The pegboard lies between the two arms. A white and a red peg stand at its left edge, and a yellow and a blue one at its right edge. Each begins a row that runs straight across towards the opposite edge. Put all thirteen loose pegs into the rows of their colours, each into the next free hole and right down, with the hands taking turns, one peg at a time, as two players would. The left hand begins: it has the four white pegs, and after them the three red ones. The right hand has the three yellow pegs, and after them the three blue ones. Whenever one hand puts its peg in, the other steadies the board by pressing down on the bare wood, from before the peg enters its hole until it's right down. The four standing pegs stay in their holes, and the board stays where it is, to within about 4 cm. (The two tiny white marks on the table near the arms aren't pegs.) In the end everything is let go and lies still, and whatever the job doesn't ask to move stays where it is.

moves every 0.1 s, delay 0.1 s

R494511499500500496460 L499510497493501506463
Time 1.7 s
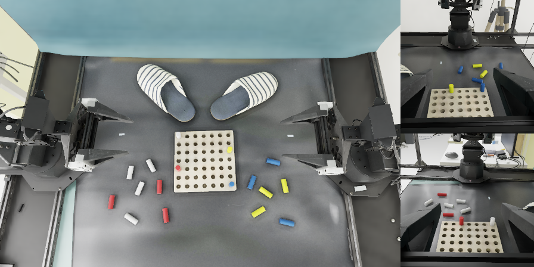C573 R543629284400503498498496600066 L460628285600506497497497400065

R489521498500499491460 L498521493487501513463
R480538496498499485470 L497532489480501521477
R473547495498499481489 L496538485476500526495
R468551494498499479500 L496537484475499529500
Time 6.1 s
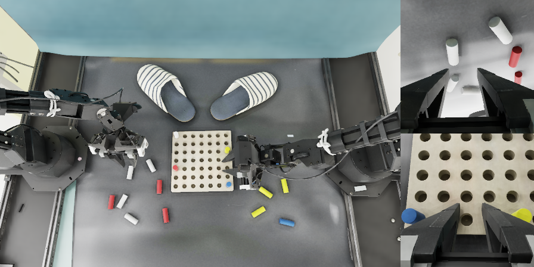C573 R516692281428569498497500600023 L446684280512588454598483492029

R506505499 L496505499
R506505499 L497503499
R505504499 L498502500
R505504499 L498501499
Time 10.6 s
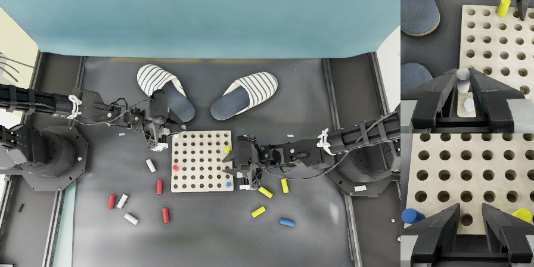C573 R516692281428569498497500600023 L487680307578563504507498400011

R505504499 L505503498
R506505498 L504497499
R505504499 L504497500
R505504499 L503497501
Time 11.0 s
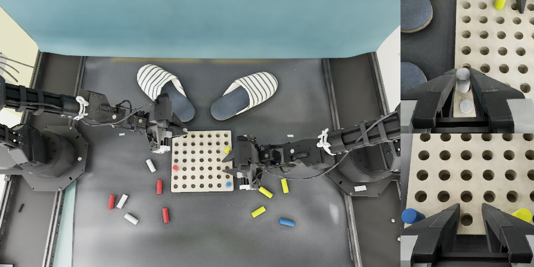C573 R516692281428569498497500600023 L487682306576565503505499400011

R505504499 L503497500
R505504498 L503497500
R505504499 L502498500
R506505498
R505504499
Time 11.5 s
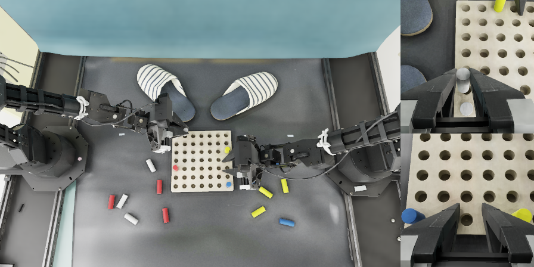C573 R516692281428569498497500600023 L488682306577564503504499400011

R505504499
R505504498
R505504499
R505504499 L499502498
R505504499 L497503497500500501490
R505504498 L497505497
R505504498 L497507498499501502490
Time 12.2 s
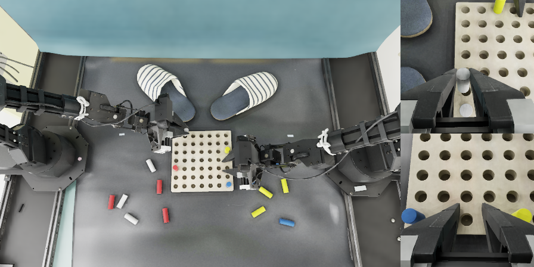C573 R516692281428569498497500600023 L488682306577563503504499400011

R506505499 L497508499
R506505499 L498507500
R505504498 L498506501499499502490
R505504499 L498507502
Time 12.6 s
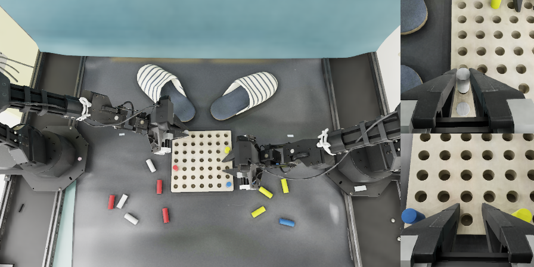C573 R516692281428569498497500600023 L488684305576565501502499400011

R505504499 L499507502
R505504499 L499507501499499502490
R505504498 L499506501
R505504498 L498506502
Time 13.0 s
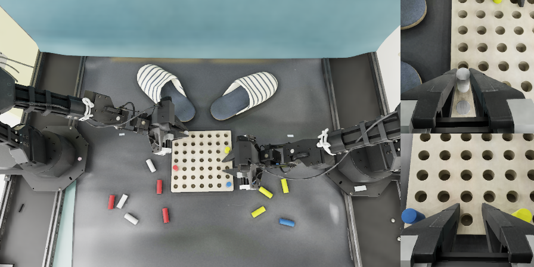C573 R516692281428569498497500600023 L488686305575566501503499400011

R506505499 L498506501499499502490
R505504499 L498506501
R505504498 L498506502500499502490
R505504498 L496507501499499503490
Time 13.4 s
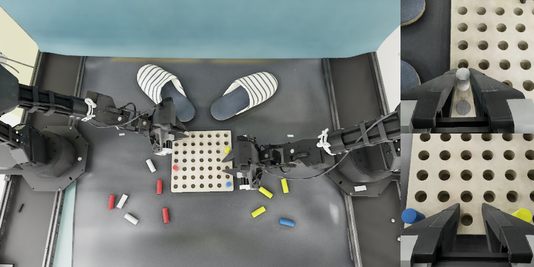C573 R516692281428569498497500600023 L488688305574567501503498400011

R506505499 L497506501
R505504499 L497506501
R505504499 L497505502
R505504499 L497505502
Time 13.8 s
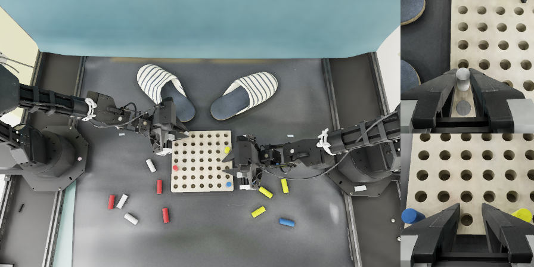C573 R516692281428569498497500600023 L488688305574567501503498400011

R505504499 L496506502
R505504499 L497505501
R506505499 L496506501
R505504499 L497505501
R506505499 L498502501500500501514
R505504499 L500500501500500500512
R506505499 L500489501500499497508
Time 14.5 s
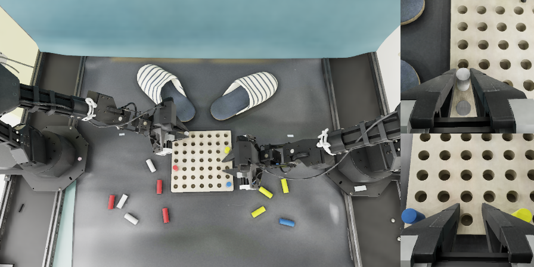C573 R516692281428569498497500600023 L488688305574568501503498400022

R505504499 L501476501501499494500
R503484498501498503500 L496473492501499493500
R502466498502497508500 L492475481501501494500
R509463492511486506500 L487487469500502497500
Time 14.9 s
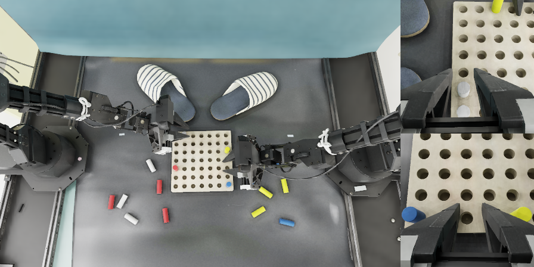C573 R517691281428569498497500600023 L489682304578563502503499400022

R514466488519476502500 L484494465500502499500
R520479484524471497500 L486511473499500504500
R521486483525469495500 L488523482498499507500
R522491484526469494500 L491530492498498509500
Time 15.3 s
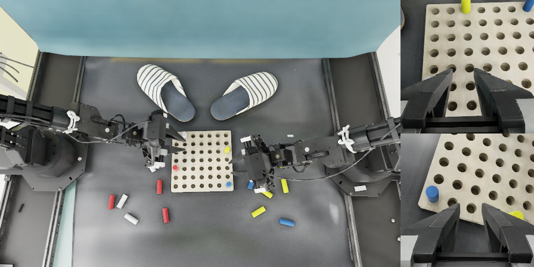C573 R522684277430571493469478592023 L486680293578562500500500400022

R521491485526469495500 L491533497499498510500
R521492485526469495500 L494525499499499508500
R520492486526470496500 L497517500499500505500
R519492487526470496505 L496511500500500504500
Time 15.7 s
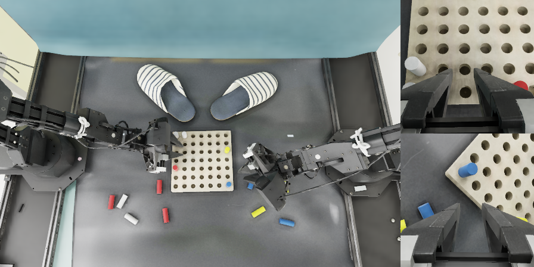C573 R531684272441581493431455557023 L484690292572570500501499400022

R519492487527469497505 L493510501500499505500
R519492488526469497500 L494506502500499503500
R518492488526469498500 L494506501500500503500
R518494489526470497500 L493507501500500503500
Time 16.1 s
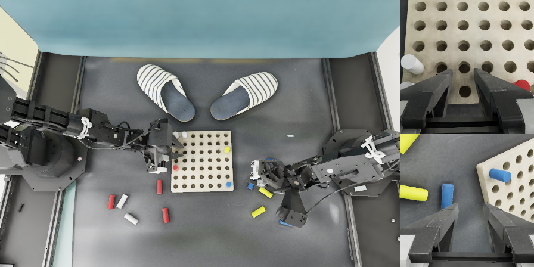C573 R537683268447585497416448516027 L484691292571571500502499400022

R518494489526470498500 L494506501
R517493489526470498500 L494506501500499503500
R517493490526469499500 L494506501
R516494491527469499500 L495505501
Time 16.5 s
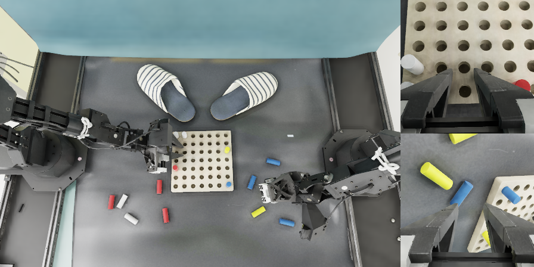C573 R544683264451587507418457461027 L484691292571571501501500400022

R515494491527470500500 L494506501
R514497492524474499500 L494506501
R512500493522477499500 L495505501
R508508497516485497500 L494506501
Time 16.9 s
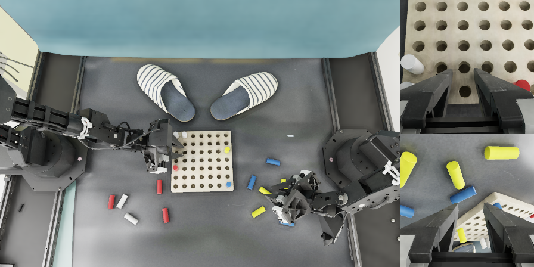C573 R548683261449585515435474429027 L484691292571571501502500400022

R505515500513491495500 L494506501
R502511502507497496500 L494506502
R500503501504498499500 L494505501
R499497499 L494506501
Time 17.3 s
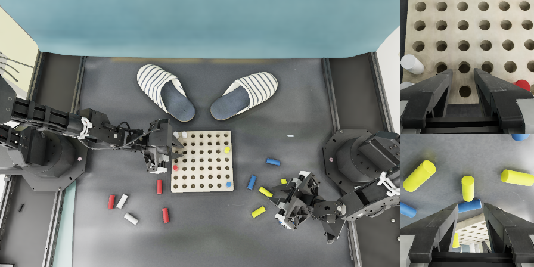C573 R551688261452585521442487420027 L484691292571571501502500400022

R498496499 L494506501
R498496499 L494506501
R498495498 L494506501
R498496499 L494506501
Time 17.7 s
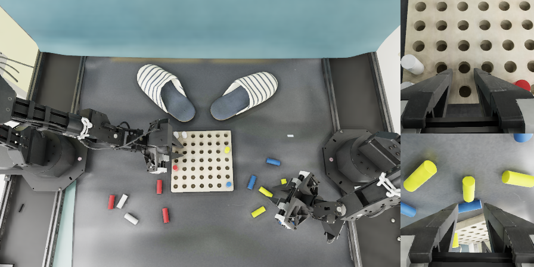C573 R551688261452585521443488419027 L484691292571571501502500400022

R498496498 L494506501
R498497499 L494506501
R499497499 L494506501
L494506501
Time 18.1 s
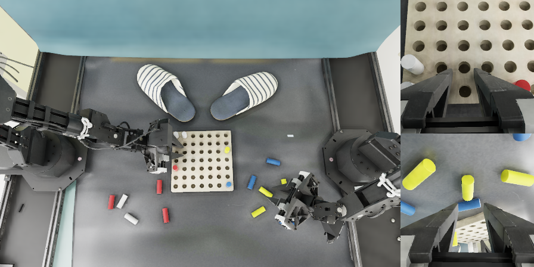C573 R550687261452585522443488419027 L484691292571571501502500400022

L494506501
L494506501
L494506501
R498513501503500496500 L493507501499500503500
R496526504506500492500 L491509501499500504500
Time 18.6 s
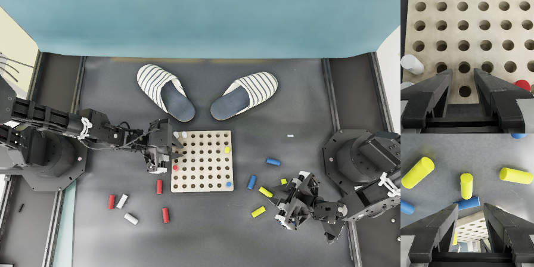C573 R550687261452585522443488419027 L484691292571571501501499400022

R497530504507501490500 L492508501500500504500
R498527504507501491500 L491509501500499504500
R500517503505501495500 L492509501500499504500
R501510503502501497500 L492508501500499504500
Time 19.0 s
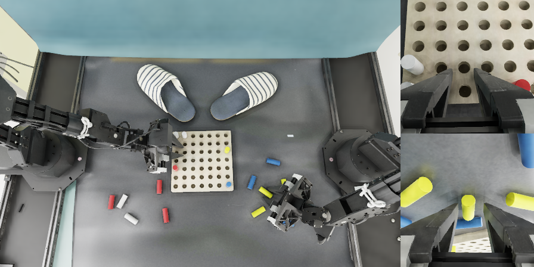C573 R549696261460587528442499418027 L484691292571571500501500400022

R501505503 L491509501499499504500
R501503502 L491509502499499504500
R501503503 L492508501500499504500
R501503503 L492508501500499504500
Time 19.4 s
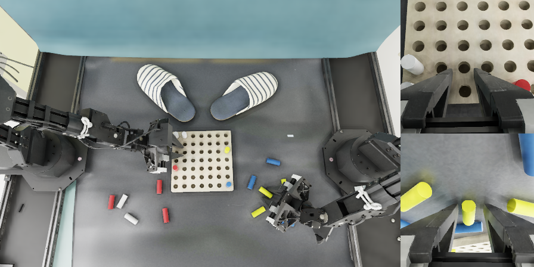C573 R549696261460587528442500418027 L484691292570571500501499400022

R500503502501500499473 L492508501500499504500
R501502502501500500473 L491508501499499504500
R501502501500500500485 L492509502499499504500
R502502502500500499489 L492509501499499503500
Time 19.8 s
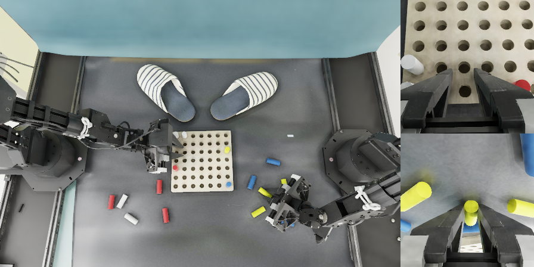C573 R549696261460587529442500418012 L484691292570571500501500400022

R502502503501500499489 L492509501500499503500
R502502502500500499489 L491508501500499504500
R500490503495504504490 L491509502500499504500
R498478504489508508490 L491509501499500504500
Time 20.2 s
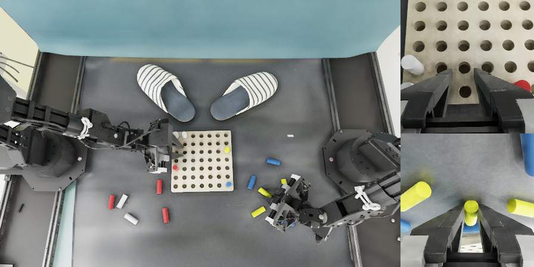C573 R549696261460587528442500418012 L484691292570571501501500400022

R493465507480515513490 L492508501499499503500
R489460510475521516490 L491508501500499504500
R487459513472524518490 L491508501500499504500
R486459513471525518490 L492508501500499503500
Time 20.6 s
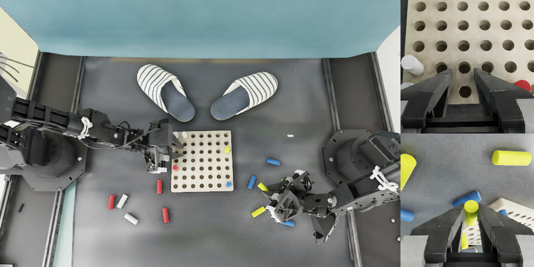C573 R545685263451586516430472435012 L484691292570571501501499400022

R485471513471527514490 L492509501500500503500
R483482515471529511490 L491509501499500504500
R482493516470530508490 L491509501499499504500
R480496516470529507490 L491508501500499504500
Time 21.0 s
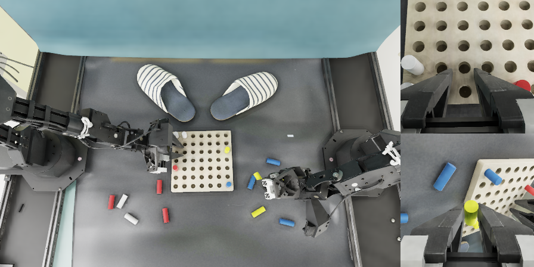C573 R539676268441581506421444477012 L484691292570571500501499400022

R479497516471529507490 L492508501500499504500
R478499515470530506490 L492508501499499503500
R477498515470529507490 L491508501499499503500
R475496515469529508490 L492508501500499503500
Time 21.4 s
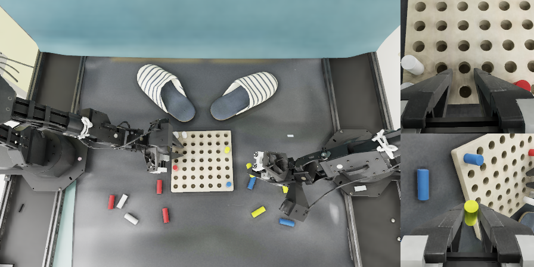C573 R532677275436577500427440534012 L484691292570571500501499400022

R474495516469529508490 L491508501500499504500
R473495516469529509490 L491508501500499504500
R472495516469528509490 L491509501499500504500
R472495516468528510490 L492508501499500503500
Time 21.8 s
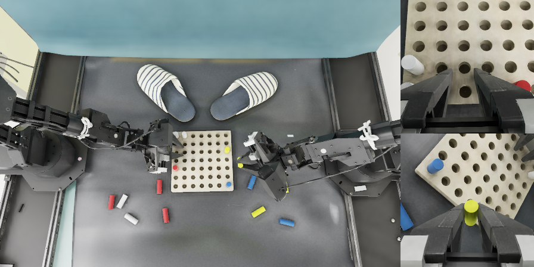C573 R525677280431572497448453572012 L484691292570571501501500400022

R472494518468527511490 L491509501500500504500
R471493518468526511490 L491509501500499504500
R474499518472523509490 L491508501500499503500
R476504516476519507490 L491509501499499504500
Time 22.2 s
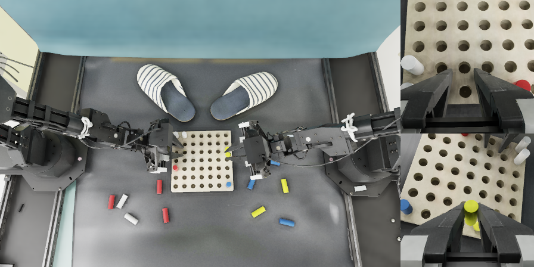C573 R516677287423564496481484597012 L484691292570571500501500400022

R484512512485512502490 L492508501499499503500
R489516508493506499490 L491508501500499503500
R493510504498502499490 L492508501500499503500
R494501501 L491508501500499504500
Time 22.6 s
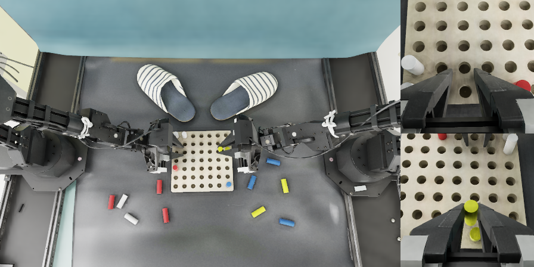C573 R512683291423564497496500600012 L484691292570571500501500400022

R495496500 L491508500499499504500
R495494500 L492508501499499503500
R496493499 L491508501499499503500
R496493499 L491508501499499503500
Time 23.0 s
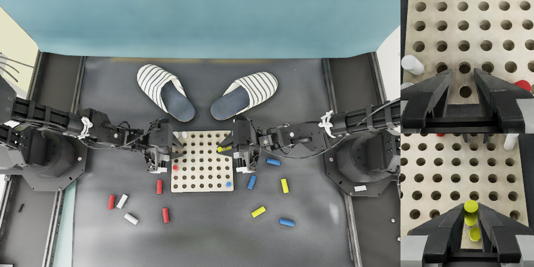C573 R512684291423564497496500600012 L484691292570571501501500400022

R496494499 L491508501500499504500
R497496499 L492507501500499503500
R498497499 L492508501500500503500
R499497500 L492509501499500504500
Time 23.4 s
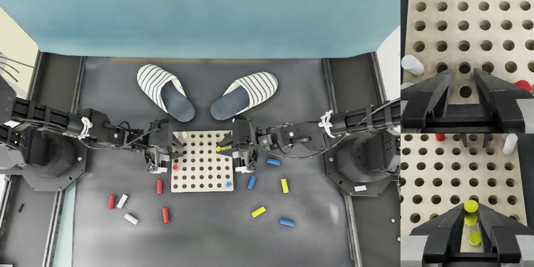C573 R511683291423563497496500600012 L484691292570571501501500400022

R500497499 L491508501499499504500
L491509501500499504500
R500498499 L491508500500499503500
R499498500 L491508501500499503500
